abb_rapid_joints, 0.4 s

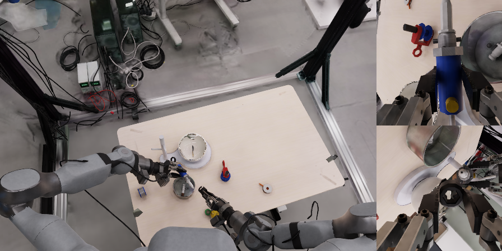R joints 23 29 -117 131 -64 -40 -9, 343 -58 139, 64 60 -48, -14 71 69, 29. L joints -19 -37 87 -98 4 -24 14, 426 36 115, 12 -76 -64, -50 51 -70, 26. Camera 35 15 1315, 46 1 -89, 6 -100 2
T_ROB_R: MoveAbsJ [23.2,29.3,-117.3,131.1,-64.3,-39.6,-9.3], vmax, fine, tool0;
T_ROB_R: g_MoveTo 28.6;
T_ROB_L: MoveAbsJ [-18.6,-36.7,86.6,-98.5,4.3,-23.8,14.1], vmax, fine, tool0;
T_ROB_L: g_MoveTo 25.9;

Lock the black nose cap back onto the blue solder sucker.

T_ROB_R: MoveAbsJ [19.1,28.3,-113.5,131.7,-67.6,-41.1,-10.2], vmax, fine, tool0;
T_ROB_R: g_MoveTo 0.0;
T_ROB_L: MoveAbsJ [-17.5,-38.3,86.7,-95.0,-2.4,-27.2,15.9], vmax, fine, tool0;
T_ROB_L: g_MoveTo 0.0;
